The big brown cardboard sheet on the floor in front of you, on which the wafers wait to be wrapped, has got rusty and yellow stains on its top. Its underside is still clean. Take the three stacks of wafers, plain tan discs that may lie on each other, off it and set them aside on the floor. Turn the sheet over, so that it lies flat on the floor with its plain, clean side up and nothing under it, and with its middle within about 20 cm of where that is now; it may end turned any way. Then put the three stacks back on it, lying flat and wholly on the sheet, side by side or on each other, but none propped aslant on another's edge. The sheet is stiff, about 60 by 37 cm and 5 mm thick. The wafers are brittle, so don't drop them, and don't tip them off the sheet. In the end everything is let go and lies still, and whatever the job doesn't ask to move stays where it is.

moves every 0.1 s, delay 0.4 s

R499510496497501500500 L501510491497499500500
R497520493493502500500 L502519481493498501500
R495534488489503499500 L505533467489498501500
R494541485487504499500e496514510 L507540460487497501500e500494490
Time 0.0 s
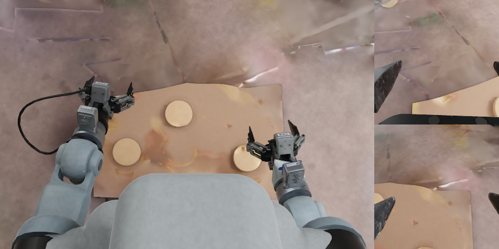C579 R556801310488556582599498515102e583728166 L453805341514558580599499484102e420749192

R492547483485505500500e497517513 L507546455485496501500e499494491
R491549483484504500500 L508546454484498501500
R491550483484505499500 L507546454484497501500
R492549483484505499500 L507546455485496501500
R491546484485505500500e499521522 L508545455485497501500e499499500
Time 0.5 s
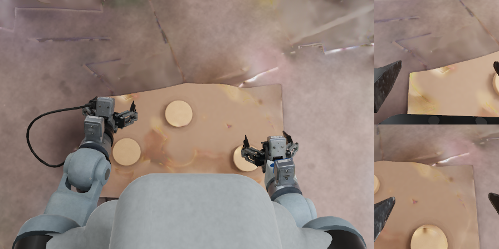C579 R554819303494572569600500509102e580733169 L454821325508572569599499490102e422748189

R493544486486504499500e505520525 L506544456485497501500e493500504
R495534489490501499500 L504533468489499501500
R495524492493502500500 L505524477492499500500
R498513495496502499500 L502512489496499500500
R499504499e508502506 L502504496e492500504
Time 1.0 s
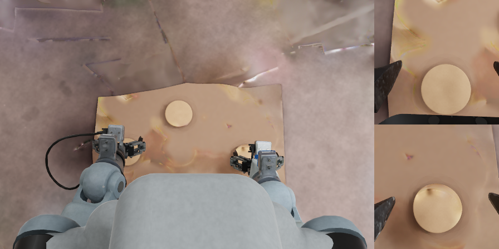C579 R550843294500589546600500500102e575743177 L456843302502588547600500497102e424747186

Re512500505 Le490499504
hold
hold
hold
hold
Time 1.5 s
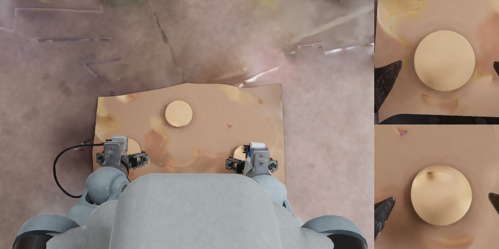C579 R549849292501591540600500497102e575746181 L456849296501591541600500498102e424747187

hold
R499512501 L499511501
R499523501 L498522502
R499525499499499500494e516505516 L497523500500500501494
R499521498499499500494e520504517 L498520499500500501494e485502515
R502511500500499499474 L501512498499500500475e481500514
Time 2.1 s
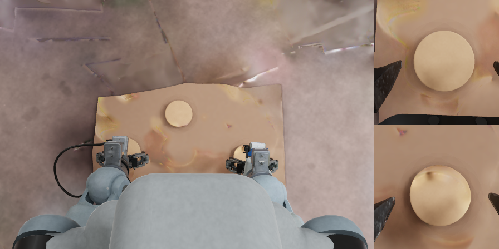C579 R549851292501591541600500497102e577747183 L457851297502591541600499498102e422748189

R499504499500500500477 L499505499499501501478
R500501499500500500485e510499505 L501500501500501500485
R500500499500500500491e510499505 L500500500500500500491
R499500499500499500491 L499500500500500500491
R499500500500500500491 L499500500500500500490
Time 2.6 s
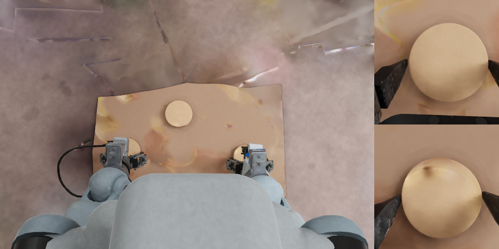C579 R549859292501591540600500498088e581749188 L456858297501591540600500498088e419749194

R500501499
hold
hold
R506491500 L496491503
R513482500 L492482505
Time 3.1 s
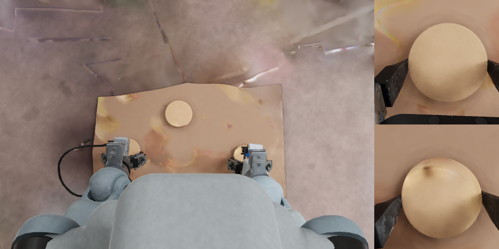C579 R549859292501591541600500498085e584748188 L456858297501591540600500498085e418749194

R537485503e534485502 L475485519
R556494505e547480507 L461494529e467495524
R568498505 L450498537e461494533
R565498504 L450499537
R567499502 L453499535
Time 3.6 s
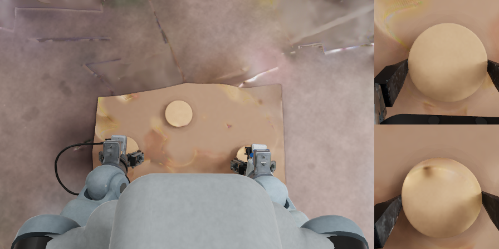C579 R552856291500592540600501498085e587746188 L454855298502592540600499497085e416748195

R569499503e539473512 L450499535e470490532
R568500502e538472514 L450499536e469487535
R568500503 L451500535
R566500502 L455501532
R566499502 L456500530
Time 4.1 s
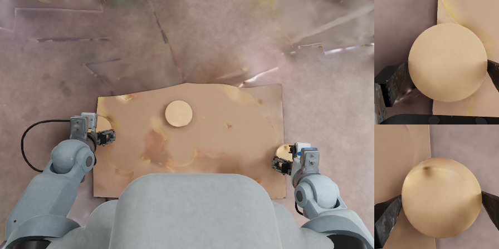C579 R584855292500591541600502498085e607735190 L432854315502592540600499498085e402745209

R549505501 L469506520e485490526
R533512501 L482513511e489493522
R514513501 L494516501
R506512502 L500514499
R499507502500500500517 L501507500500500500517
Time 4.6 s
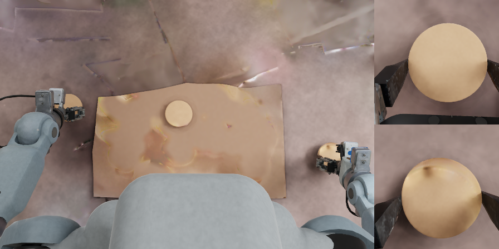C579 R615855293500591541600501498085e621724196 L409854332502591541600499498085e392741223

R499502501500500500517 L502503500500500500517e495495507
R500500501500500500513 L501501501500500500513e494494506
hold
hold
hold
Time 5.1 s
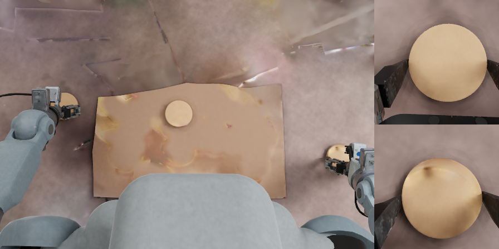C579 R621860293501592540600500498097e621726199 L407859334501591541600499499097e390740229

hold
hold
R500491500 L501487500
R500483500 L501474500
R492477502500499502500 L520472502
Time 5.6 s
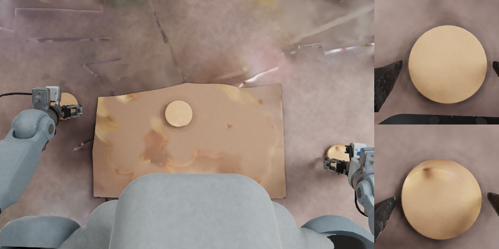C579 R621860293501592540600500498100e622725198 L406859334501591541600500498100e388738230

R481475502500499504500 L541479500e498498498
R467483502499498506500 L562489497e506506503
R457491502498498508500 L564495498
R453495503498498509500e503502507 L567498498
R451496503498498510500e503502510 L565499497
R454496503497498509500 L564498498e520517512
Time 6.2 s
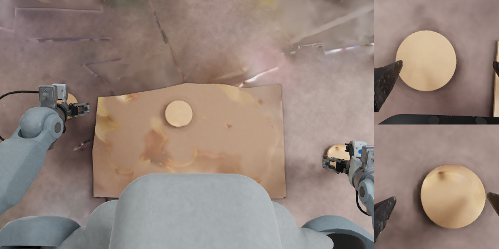C579 R614851293496592539600505499100e624721197 L418850333499592540600501499100e389739229

R453496503497498509500 L565498498e519515516
R451495504498498509500 L564498499
R451495503498499509500e502505512 L565499498
R455498503498499509500e504504516 L563499498
R462502502499497507500 L561499497e530515518
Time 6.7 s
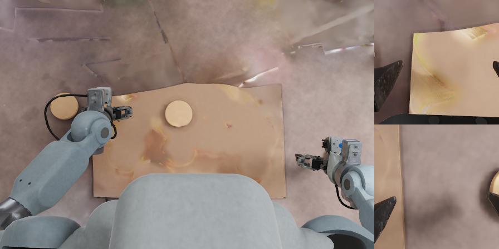C579 R590850294479592533598522500100e624723200 L450850330500592540600501499100e401749232

R476510501499499505500 L559500497e528512520
R488517500 L557500499
R498518500e502505514 L545500498
R499515501e505501515 L531500498
R503509500 L512501500e503500512
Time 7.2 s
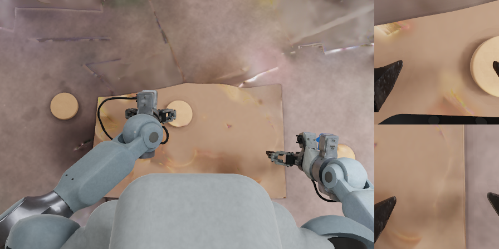C579 R569850295466589530593536502100e623728205 L482850328500592540600500499100e416757238

R502503500 L504500500e495497510
L496500502
hold
hold
hold
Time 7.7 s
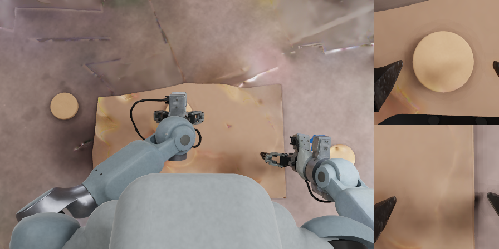C579 R569856295466589530593536501100e622730209 L496850327501592540600500498100e426761243

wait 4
L501510499
L501521499
L500523498500500500496
L500519499e500498510
L500511499500500500475e497498511
L499503501500501501477
L500501500500501500484
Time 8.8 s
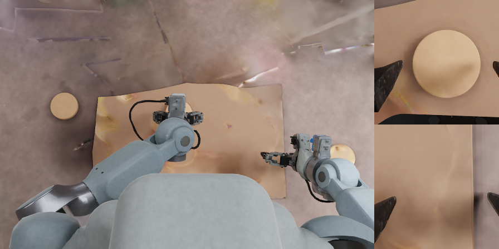C579 R569856295466589530593536501100e622730209 L496856327501591541600500498100e426760244

L501500500500500500491
L501500500500500500491
L501500500500500500490
hold
hold
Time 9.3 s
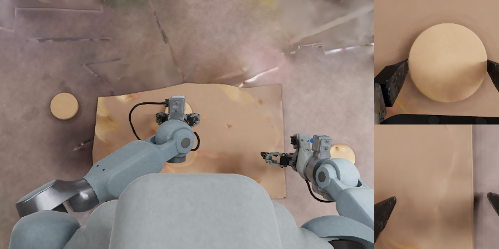C579 R569856295466589530593536501100e622730209 L496859327501591541600500498085e424759246

L498487499
L496475499
L473480494
L450491488
L433499483
L437497484
L438497484
L436498483
L436498483
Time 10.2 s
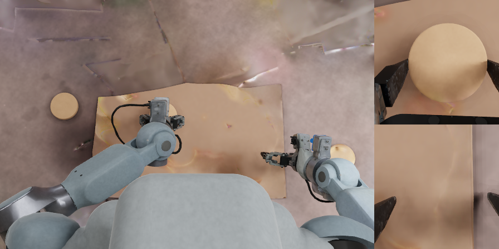C579 R569856295466589530593536501100e622730209 L477853323501592540600500498085e409753241

L435498483
L436498483
L435498483
L435498483
L432500482e479464487
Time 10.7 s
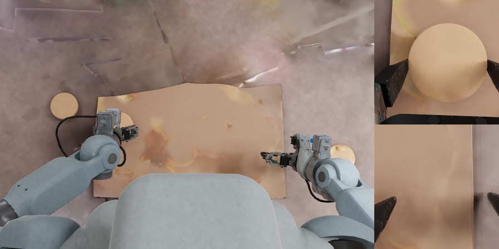C579 R569856295466589530593536501100e622730209 L444853315501591541600500498085e387736233

L432500482e483466488
L431500482
L436501484
L440503485
L464510491
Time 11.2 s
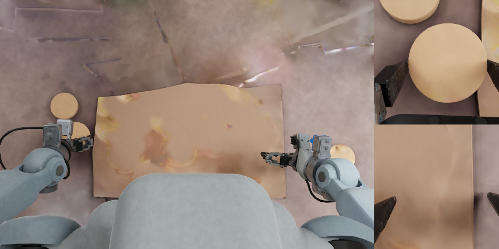C579 R569856295466589530593536501100e622730209 L411852307502591541600499497085e373717228

L482516496
L499517500
L499515501
L499508502500500500517
L499502501500500500517
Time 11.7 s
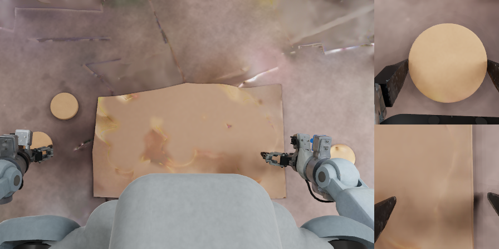C579 R569856295466589530593536501100e622730209 L389856301501591540600500498085e370709226

L499499501500500500513
hold
hold
hold
L500488500
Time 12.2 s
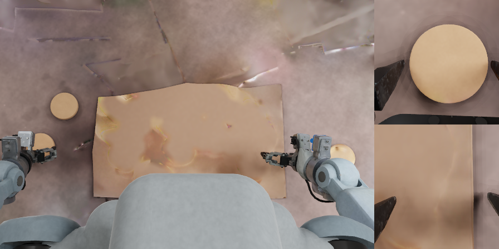C579 R569856295466589530593536501100e622730209 L389860301501591540600500498100e371713226

L501476500
L520474498497500493500
L543479495493499485500
L554485495491499481500
L556489497491499480500
L555491498491498480500
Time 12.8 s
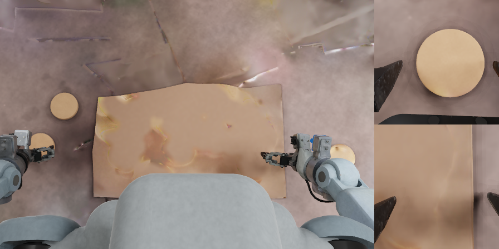C579 R569856295466589530593536501100e622730209 L391853300504592538600496499100e369709227

L556491497490498480500
L554492497490498480500
L553492499491498480500
L539504499493498485500
L526515499495499490500
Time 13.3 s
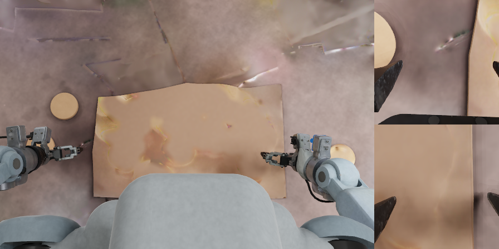C579 R569856295466589530593536501100e622730209 L421847295538590520592460506100e370709228

L511521498497500496500
L501521501
L498512500e502503509
L499504499e498498507
L498501499
